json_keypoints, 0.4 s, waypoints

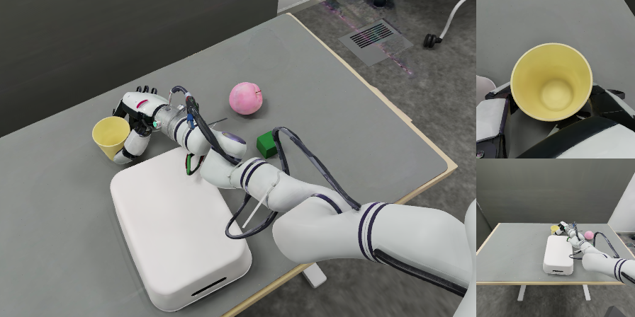R 646 16 39, 33 60 -73, 83 -55 -8, 66, tips 33 24 151, 34 117 157, 9 71 89, -3 72 83, -28 76 80. Camera 142 237 751, 32 -42 -85, -79 -61 0
{"arm": {"points": [606.0, -55.9, 126.8, 609.8, 39.5, 42.4, 681.2, -7.7, 35.9], "thumb": [32.6, 24.5, 151.1], "index": [33.8, 116.6, 157.3], "middle": [9.2, 70.6, 88.5], "ring": [-3.0, 72.0, 83.4], "little": [-28.3, 76.4, 79.9]}}

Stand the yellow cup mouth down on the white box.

{"arm": {"points": [588.6, -20.2, 194.2, 603.2, 37.7, 84.1, 665.3, 4.4, 98.3], "thumb": [32.6, 24.3, 151.1]}}
